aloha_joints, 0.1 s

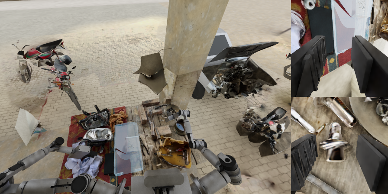R joints 152 -92 -54 -47 -3 82 -23, 632 -228 32, 35 20 -92, 39 -92 -5, 47. L joints 164 23 -131 -112 -139 49 11, 255 468 187, 7 -64 -77, 6 -76 64, 30. Camera -122 73 1206, 70 -4 -72, -7 -100 -1
[2.866, 0.396, -2.280, -1.950, -2.426, 0.863, 0.193, 0.41, 2.655, -1.601, -0.942, -0.818, -0.058, 1.428, -0.408, 0.66]

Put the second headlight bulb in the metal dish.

[2.866, 0.396, -2.280, -1.950, -2.426, 0.863, 0.193, 0.40, 2.663, -1.598, -0.935, -0.755, -0.065, 1.377, -0.414, 0.66]
